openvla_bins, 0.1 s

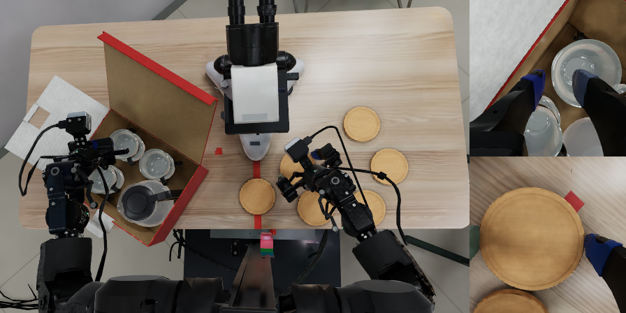R 163 26 896, -21 -19 96, 80 -60 6, 94. L -316 -32 835, 2 -36 93, 99 -10 -6, 26. Camera 926, -7 -14 -99

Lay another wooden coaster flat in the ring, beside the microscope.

135 119 129 127 129 130 212 128 128 128 128 128 128 65
